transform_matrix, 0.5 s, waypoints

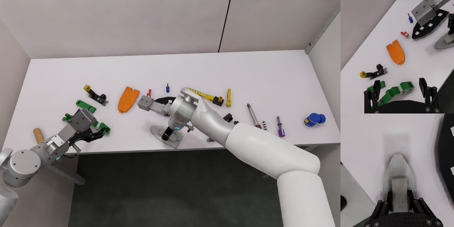R 505 16 23, 12 22 -97, 88 -48 0, 26. L 476 247 199, 74 -35 -57, -63 -66 -41, 72. Camera 147 -7 867, 47 1 -88, 0 -100 -1
right matrix: 0.462 0.879 0.120 0.505 0.851 -0.477 0.220 0.016 0.250 0.001 -0.968 0.023; gripper: 0.026
left matrix: 0.235 -0.627 0.743 0.476 -0.662 -0.663 -0.350 0.247 0.712 -0.410 -0.570 0.199; gripper: 0.072

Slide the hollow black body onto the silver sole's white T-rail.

right matrix: 0.463 0.878 0.118 0.505 0.849 -0.478 0.223 0.017 0.253 -0.004 -0.968 0.052; gripper: 0.000
left matrix: 0.235 -0.627 0.743 0.476 -0.661 -0.663 -0.351 0.247 0.713 -0.409 -0.570 0.199
